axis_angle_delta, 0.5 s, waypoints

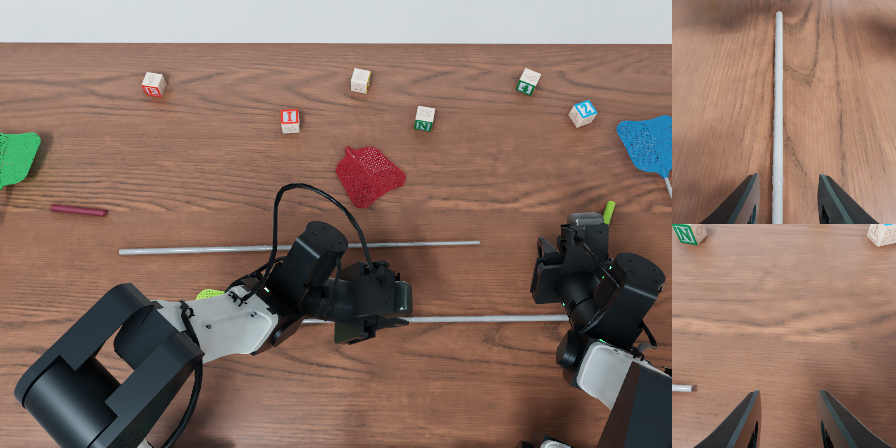R 328 -318 83, 86 8 -50, 9 -100 -1, 29. L 227 -90 77, 0 -85 -53, -100 1 -1, 30. Camera 3 -16 893, 41 2 -91, 1 -100 -2

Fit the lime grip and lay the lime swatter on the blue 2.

right position: 0.7 -6.8 -1.1; rotation: 0.00 0.14 -0.99 21.1; gripper: 2.9
left position: 0.0 0.3 -0.4; rotation: 0.78 0.34 0.53 0.8; gripper: 3.0
